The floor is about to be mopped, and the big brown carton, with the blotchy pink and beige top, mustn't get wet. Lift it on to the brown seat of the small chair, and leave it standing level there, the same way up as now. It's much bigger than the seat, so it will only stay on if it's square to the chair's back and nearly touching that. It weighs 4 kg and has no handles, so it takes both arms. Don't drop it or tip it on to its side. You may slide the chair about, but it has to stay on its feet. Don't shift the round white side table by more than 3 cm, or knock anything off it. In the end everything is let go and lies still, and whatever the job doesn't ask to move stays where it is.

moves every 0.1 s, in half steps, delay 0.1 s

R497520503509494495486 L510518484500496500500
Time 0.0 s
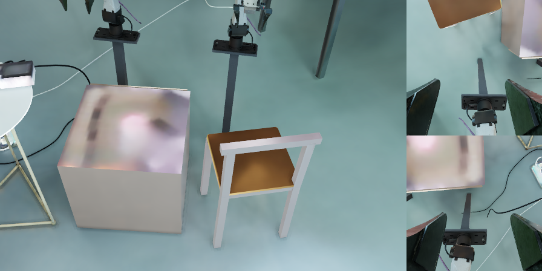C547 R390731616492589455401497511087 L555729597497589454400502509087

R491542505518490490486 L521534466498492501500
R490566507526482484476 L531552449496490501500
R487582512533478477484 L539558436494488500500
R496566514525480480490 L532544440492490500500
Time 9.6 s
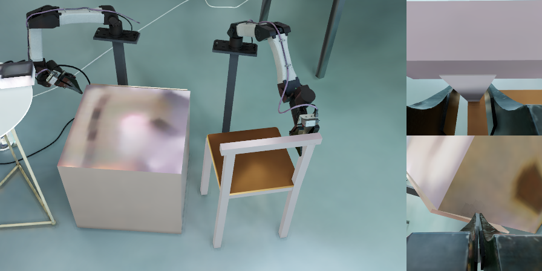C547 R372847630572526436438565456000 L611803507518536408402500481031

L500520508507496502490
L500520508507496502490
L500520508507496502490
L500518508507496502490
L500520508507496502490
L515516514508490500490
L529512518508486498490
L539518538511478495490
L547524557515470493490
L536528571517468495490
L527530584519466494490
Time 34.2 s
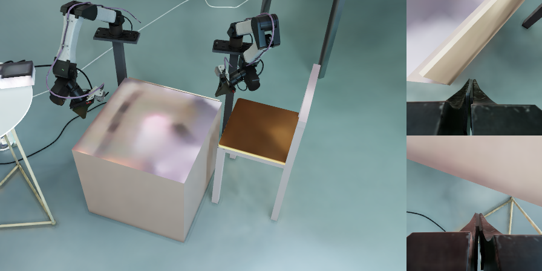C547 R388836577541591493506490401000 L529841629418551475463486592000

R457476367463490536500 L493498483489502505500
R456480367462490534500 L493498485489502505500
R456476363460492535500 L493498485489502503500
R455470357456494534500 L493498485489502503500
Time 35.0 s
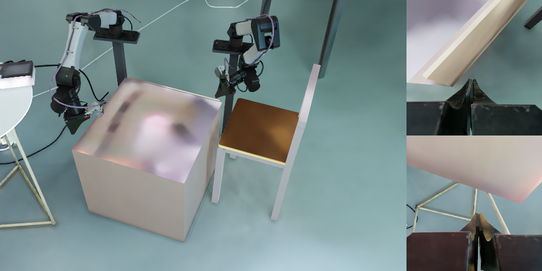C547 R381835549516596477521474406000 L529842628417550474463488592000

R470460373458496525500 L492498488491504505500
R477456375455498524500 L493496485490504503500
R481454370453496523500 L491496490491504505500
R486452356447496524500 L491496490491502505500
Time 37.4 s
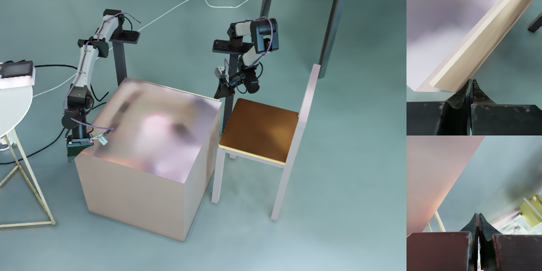C547 R385836515502582443536447423000 L528842626416546472465492593000

R494472475484500503500
R495480483490500501500
R497488490
R499496498
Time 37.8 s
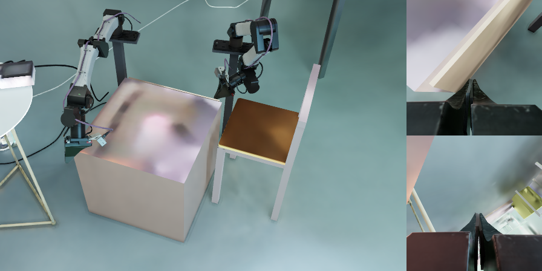C547 R385833511501579438536442427000 L528842626416546473465492593000

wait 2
R501510510506500500500 L499500496498500499500
R502520520512500498500 L497500490496502499500
R502534533518500499500 L498500486
R504548547526500496500 L499500484
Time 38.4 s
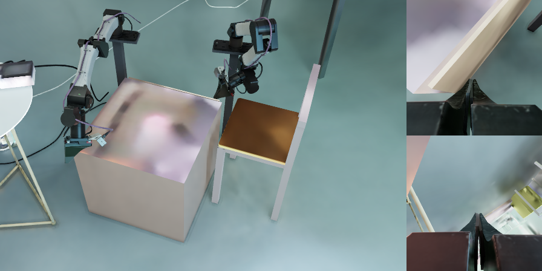C547 R385833511501579438536442427000 L527842626415546474467492594000

R506556555530500497500 L502500479
R508562560534500496500 L499500477
R506562561532500496500 L499498477
R505560559530500497500 L500498479
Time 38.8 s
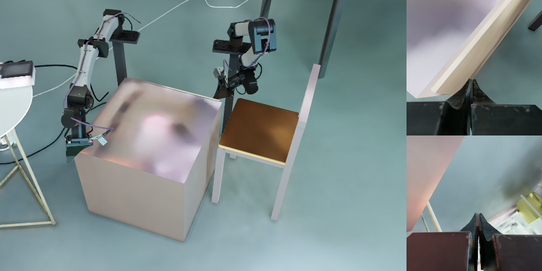C547 R385836515501583444536447423000 L527842624415546474468493594000

R507560556530500497500 L502498479
R507560556530500497500 L502498479
R506578575538502495500 L502494466492496500500
R507598598546504494500 L503490453484498501500
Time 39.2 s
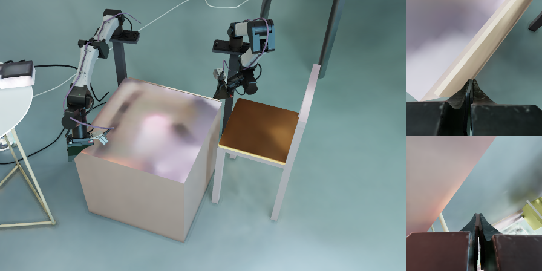C547 R385838518502586449536452420000 L526842623415546474468493594000

R502612623555506494500 L504482436473498502500
R495624642563508493500 L505476425466500504500
R484612660563514495500 L502472424466502506500
R476618697572522495500 L501468412461504508500
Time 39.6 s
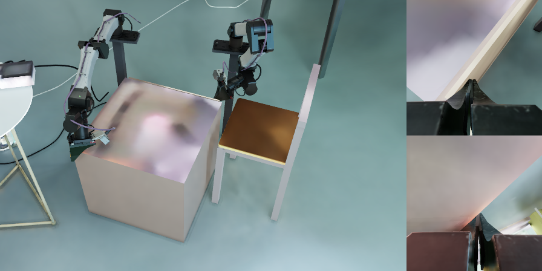C547 R386843523502590456535458416000 L526842620415545473468496595000

R459612717574528496500 L499466406459506508500
R448610729575534494500 L498466396454506508500
R443618739577540493500 L498466384450506509500
R441618752579544493500 L497464371446508508500
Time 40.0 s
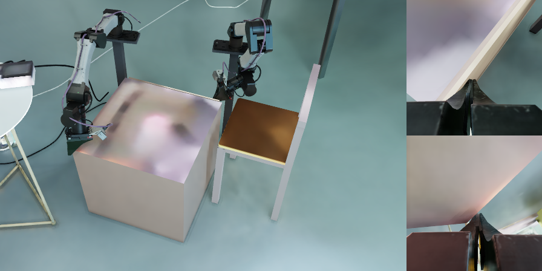C547 R381841530498591458530460413000 L525843620414545475469492595000

R443618768583546490500 L496464357442508509500
R452582740570544489500 L496462349438508508500
R470526689552536493500 L497460338433508508500
R474510675547532496500 L496458330429510507500
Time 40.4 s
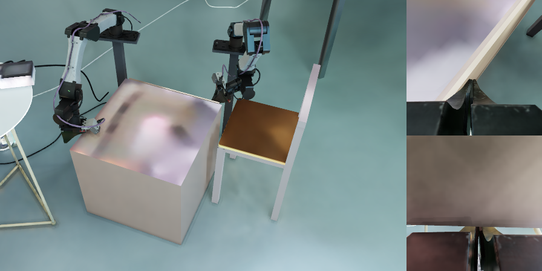C547 R370852558497598481508482402000 L523843617412542478471490595000

R476500670544532495500 L497456325426510506500
R476492668544534493500 L496454328428510505500
R479484659539536490500 L494454337432508504500
R488476646534534490500 L493454345437508505500
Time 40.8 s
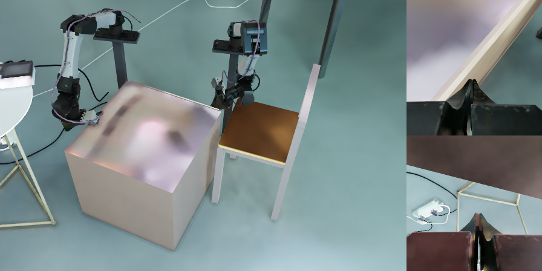C547 R366854579499600497493497400000 L522844605411539477474498597000

R500468632532532488500 L494454356440508503500
R508462615528530487500 L495454359442508503500
R512460601523528487500 L498454363442506503500
R514460596521526487500 L502454368444506502500
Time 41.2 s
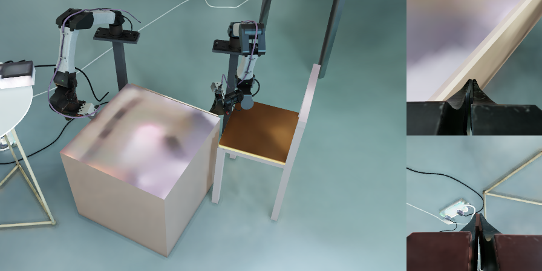C547 R365853592502600505482505402000 L521844597410536476475502597000

R515468569518520490500 L506454388448504501500
R515474542512514492500 L508456402452502500500
R516478526510510493500 L507456412454502499500
R516478526510508493500 L507456414454502499500
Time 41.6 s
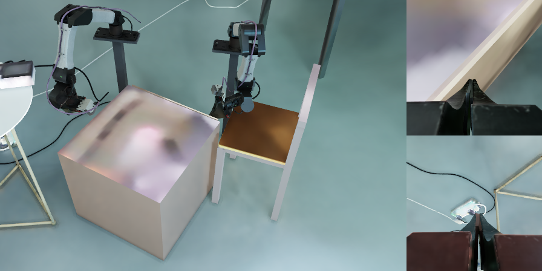C547 R364851598503600508476508403000 L521843593409535476476505597000

R516478526510506493500 L507456414454502499500
R516478526510506493500 L507456414454502499500
R516478526510506493500 L507456414454502499500
R516478526510506493500 L507456414454502499500
R516478526510506493500 L507456414454502499500
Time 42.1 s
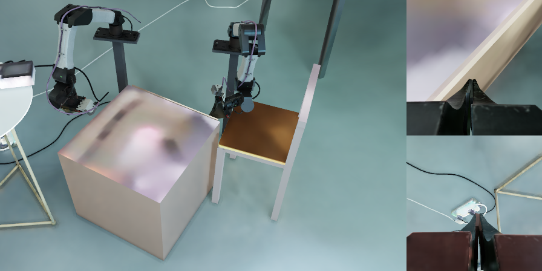C547 R364851598503600508475508404000 L521843593409535476476504597000

R516482526510504493500 L507456414454502499500
R514492525510502493500 L507456414454502499500
R511500524509500495500 L507456414454502499500
R507504517507500496500 L507456414454502499500
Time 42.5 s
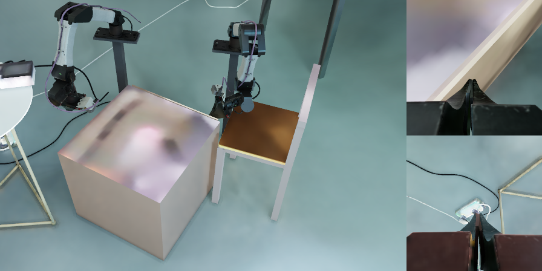C547 R365848600505599510473511404000 L521843593409535476476504597000

R503504510 L507456414454502499500
L507456414454502499500
R498504499 L507456414454502499500
R497504497 L507456414454502499500
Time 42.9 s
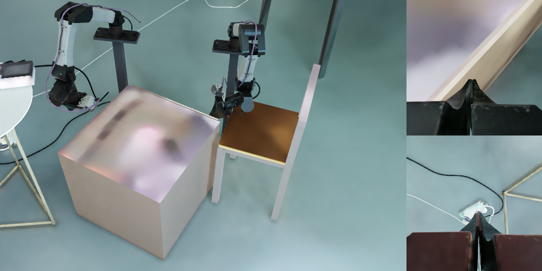C547 R366848602507599513473514405000 L521843593409535476476504597000

R497504497 L507456414454502499500
R497504497 L507456414454502499500
R497504497 L507456414454502499500
R497504497 L507456414454502499500
R497504497 L507456414454502499500
R497504497 L507456414454502499500
R497504497 L507456414454502499500
R497502497 L507456414454502499500
L507456414454502499500
R500504500 L507456414454502499500
R501504502 L507456414454502499500
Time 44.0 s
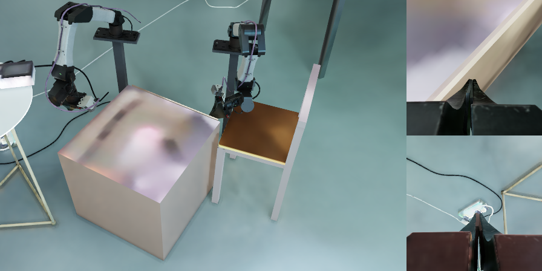C547 R366848601506599512473513405000 L521843593409535476476504597000

R501504502 L507456414454502499500
R509504510502502493500 L507468433466502498500
R519504515502506485500 L507480454477500499500
R532504522503508476500 L508490472487498498500
R543502531507510469500 L508502491498498499500
R556500539510512464500 L516488506502496499500
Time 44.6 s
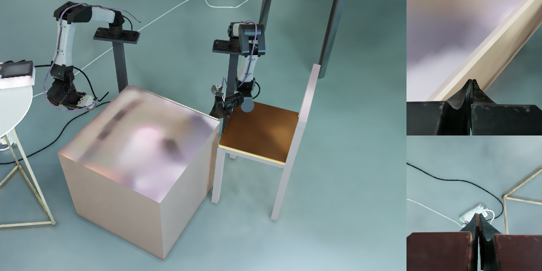C547 R368848602514598510471514405000 L521843593409535476476504597000

R563500543513512459500 L525474520503496503500
R569500548514514456500 L527460519514492512500
R573500553516514456500 L525444507523486520500
R578500556518516455500 L522434489529484527500
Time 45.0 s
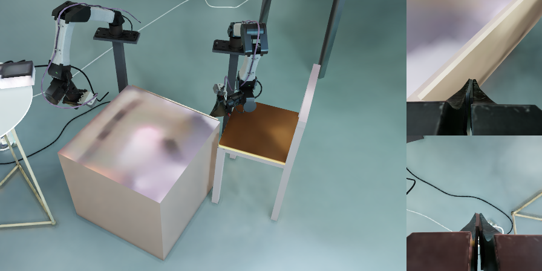C547 R374847605529595511469520407000 L523843597409534476474498596000

R581500559520516454500 L518430476535484531500
R584500564521516452500 L520430456541484533500
R585498568523518451500 L522430441546484534500
R586496570525520453500 L520434423551486531500
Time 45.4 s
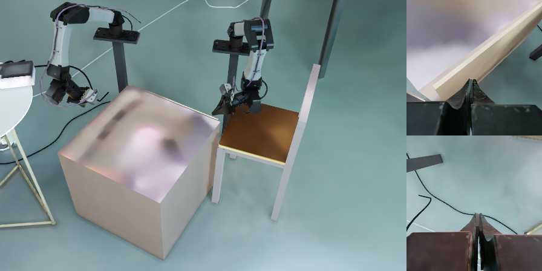C547 R382847609546588512468530410000 L526837593407527475469480593000

R586492570527520452500 L519438411555488529500
R585488566527520452500 L512450400555490523500
R582486565527522452500 L507466391549494518500
R580482564528524454500 L494492410557498516500
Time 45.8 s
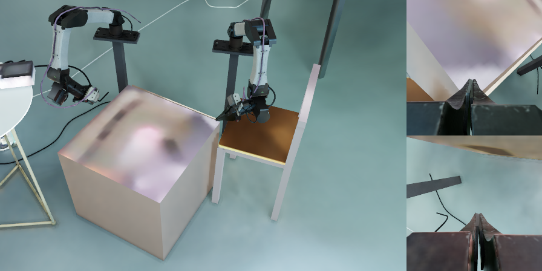C547 R390848614563577513467542415000 L530829574406523474467462586000

R579480562528524454500 L481508422563500514500
R579478560528526454500 L475514426567500513500
R576476558528526454500 L477512423571498512500
R573474555530526455500 L485520423574494511500
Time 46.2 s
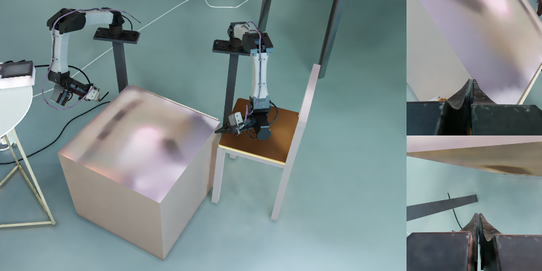C547 R398847620576564511467553422000 L528831556405523479470444577000

R570472552531526457500 L488526433578492508500
R567470549530524460500 L484542453576490502500
R564470545528522462500 L476554470574490494500
R565470535526518467500 L478556488560492492500
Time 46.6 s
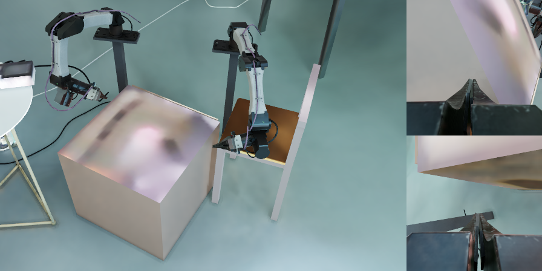C547 R405846624586551507468564430000 L525835540404524483471426561000

R566474526523514472500 L482554495546494492500
R554474521521510479500 L494536508536494495500
R544476520520508483500 L504518501524496497500
R536480522519504486500 L508504493513498496500
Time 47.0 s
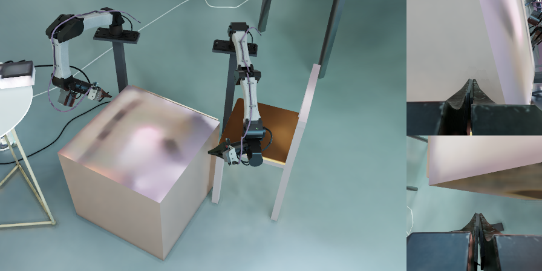C547 R409845625590544504469569434000 L522843540405528486468417546000

R530480524517504487500 L508500491507498496500
R528482525517504488500 L508502493505500496500
R529482527517502488500 L506504498
R524484524515502489500 L504506499
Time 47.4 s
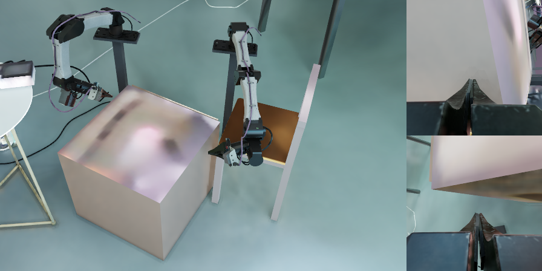C547 R411844625591542503470570436000 L522842539406530485466416542000

R517488516510500493500 L502504499
R507492508505500496500
R503496503
hold
